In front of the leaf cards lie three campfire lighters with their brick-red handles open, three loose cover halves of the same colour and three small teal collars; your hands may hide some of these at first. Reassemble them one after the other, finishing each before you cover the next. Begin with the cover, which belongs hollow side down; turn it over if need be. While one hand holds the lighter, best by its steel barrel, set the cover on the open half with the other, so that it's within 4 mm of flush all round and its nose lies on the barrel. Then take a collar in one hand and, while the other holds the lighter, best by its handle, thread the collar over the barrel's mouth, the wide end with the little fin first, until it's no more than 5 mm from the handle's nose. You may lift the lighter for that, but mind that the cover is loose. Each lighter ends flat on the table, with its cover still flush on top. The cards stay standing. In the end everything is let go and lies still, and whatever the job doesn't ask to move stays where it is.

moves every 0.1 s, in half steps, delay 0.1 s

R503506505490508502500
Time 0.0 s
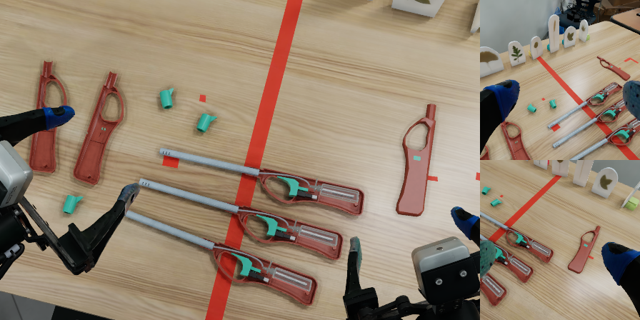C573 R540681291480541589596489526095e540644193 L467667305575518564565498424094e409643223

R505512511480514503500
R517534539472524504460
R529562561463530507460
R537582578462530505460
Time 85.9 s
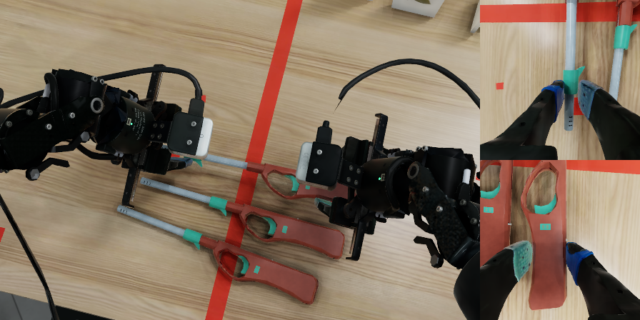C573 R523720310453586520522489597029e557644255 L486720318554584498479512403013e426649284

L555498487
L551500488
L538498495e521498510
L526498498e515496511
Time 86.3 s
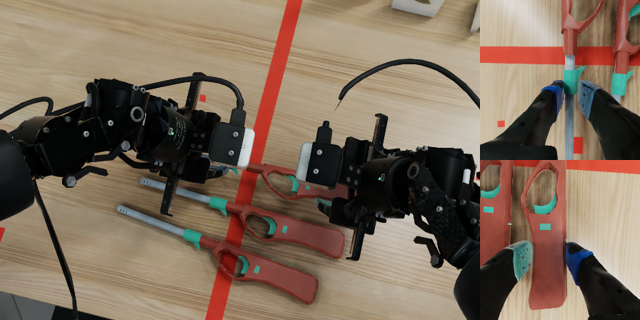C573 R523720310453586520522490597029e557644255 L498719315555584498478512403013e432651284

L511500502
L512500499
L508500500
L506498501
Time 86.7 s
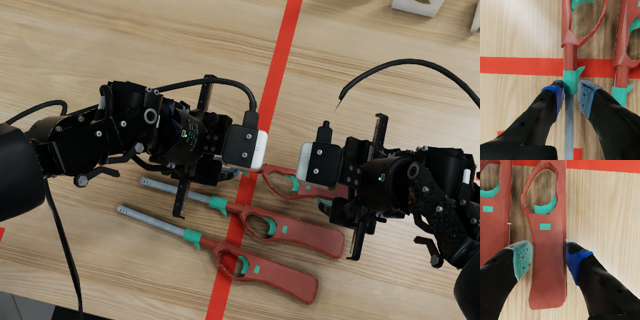C573 R523720310453586520522489597029e557644255 L499720315553585498478512403013e433651285

L504498501
L504498501
L504498501
L504498501
L504498501
L504498499
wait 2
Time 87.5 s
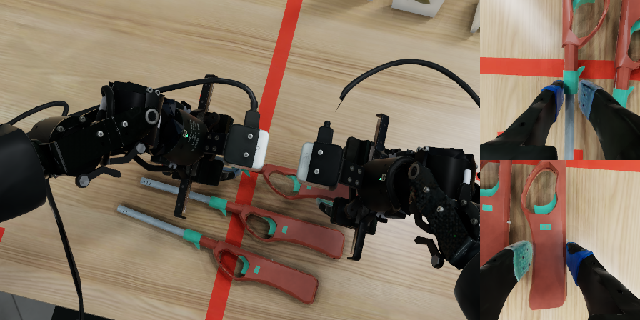C573 R524720310454586520522489597029e557644255 L499720315554584499478512403013e434651285

hold
L500498500500498500514
L500500500500498500513
L500500498500500500510
L494502501
L494502501
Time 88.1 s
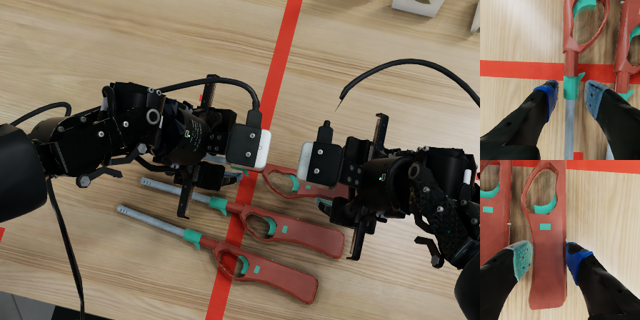C573 R523720310453586520523489597029e557644255 L500719315555584499479513403025e433651285

L496502501
L496498499
L494494499
R500510498 L494482499
R498520499501502498490 L491476498
R497526497 L483462498500496500500
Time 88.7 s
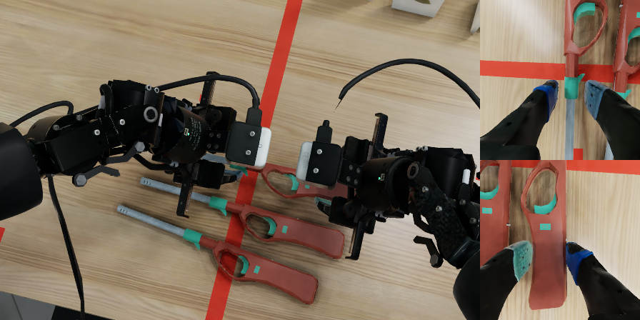C573 R523721311453586522523488597029e556645255 L500716315555584500480513403025e431650285

R501530494 L473454498498492500500
R501524498 L458442504500486502500
R504516499 L455430502500484500500e436464498
R501508498 L463436500502488500500e445460501
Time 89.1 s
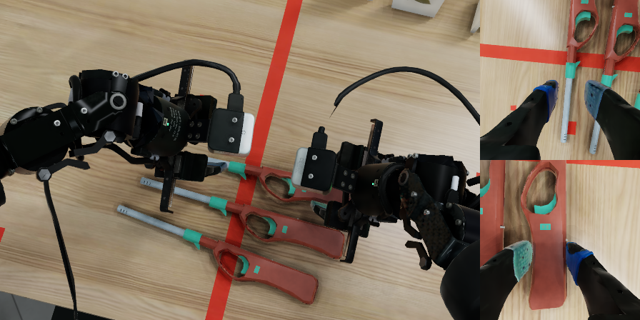C573 R522725310453586522523488597029e554646256 L493705314555584503489511401025e422647284

R501504498e496508493 L468448503504492501500
R501504498500500498514e496508491 L482464500502494500500
R500502498500502500510 L484478502
R500502498500500500507 L492490502
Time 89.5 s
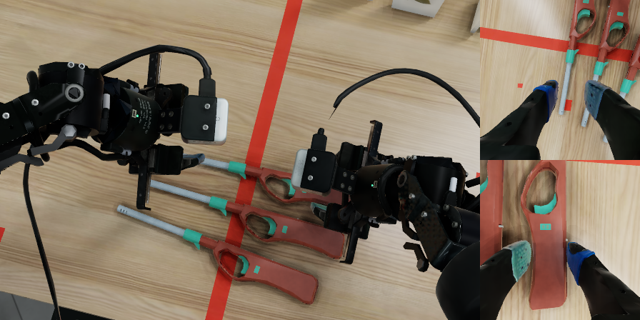C573 R523725310454586522523488597035e553647256 L489698314554584506492512401025e416642283

R503502497 L495496503
R503496497 L495498505
R501488498 L497498505
R501484498 L497500503
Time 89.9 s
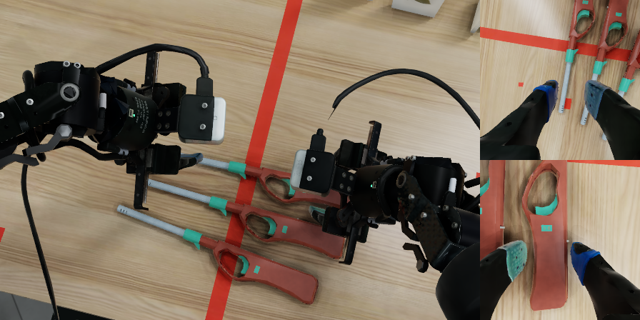C573 R522725309454586521522488597039e554647255 L488697315554584506493512401025e415642283

R502480501 L497500503
R500480500 L497500503e497490507
R500482502 Le497490507
R513468495500506500500
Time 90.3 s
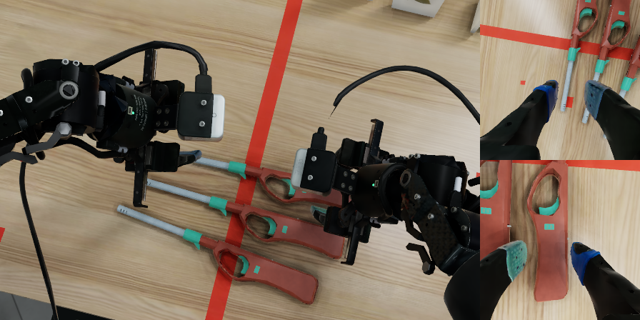C573 R522722309454586521523488597039e557645252 L488697315553584507493513401025e415641284

R524454488500512500500
R539436483500514500500
R537426481502514501500
R534432488504512499500
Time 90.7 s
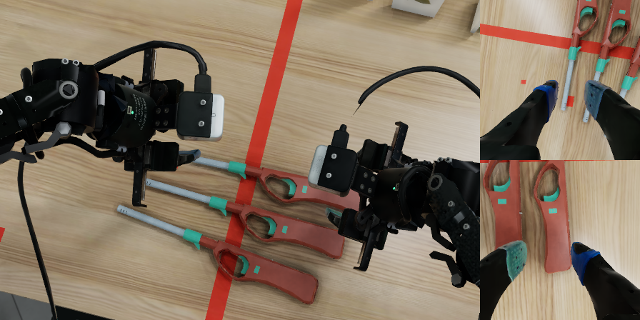C573 R529711305456586524532490594039e563641247 L488697315554584507493513401025e415641284

R527444492504510499500
R518462496502506500500e522468487
R514474499e515472494
R509488502
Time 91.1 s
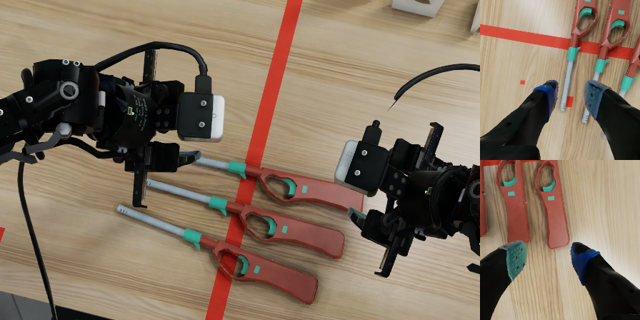C573 R533703304457586527537490592039e568635242 L488697315554584507493513401025e415641284

R503494503
R503496503
R501496504
R503496503
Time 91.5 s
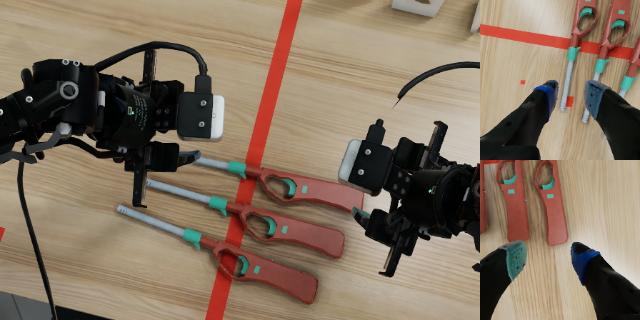C573 R533703304457586527537489592039e569634242 L488697315554584507493513401025e415640284

R503496503
R503498503
hold
hold
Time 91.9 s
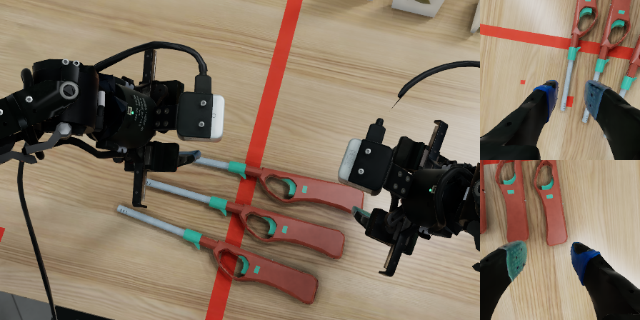C573 R533702304457586527537489592039e569634242 L488697315554584507493513401025e415640284

hold
hold
hold
hold
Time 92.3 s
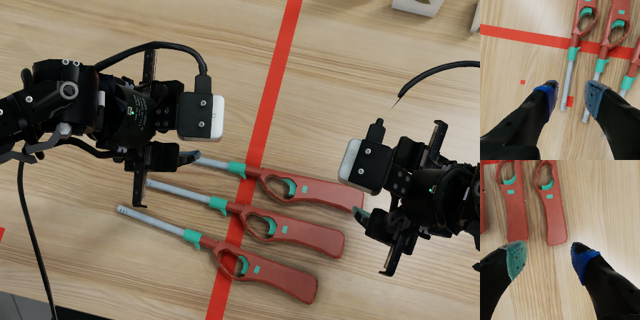C573 R533702304457586527537489592039e569634242 L488697315554584507493513401025e415640284

hold
hold
hold
hold
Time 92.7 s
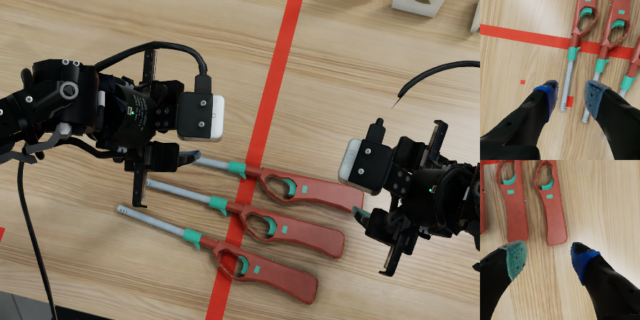C573 R533702304457586527537489592039e569634242 L488697315554584507493513401025e415640284

done
